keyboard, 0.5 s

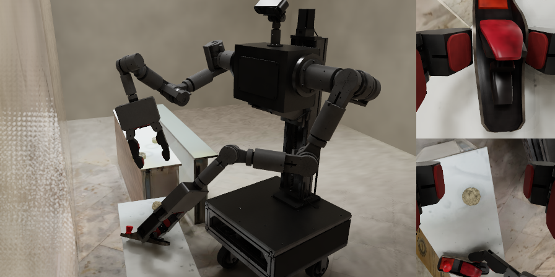R -251 675 1549, 28 95 -12, 96 -27 9, 106. L -237 819 1158, -68 73 -5, 43 46 78, 37. Base. Camera 1357, 0 34 94, 100 0 0

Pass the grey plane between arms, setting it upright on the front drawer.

R> x1 L> d57 r5 s38 i20 q24 l12 x10
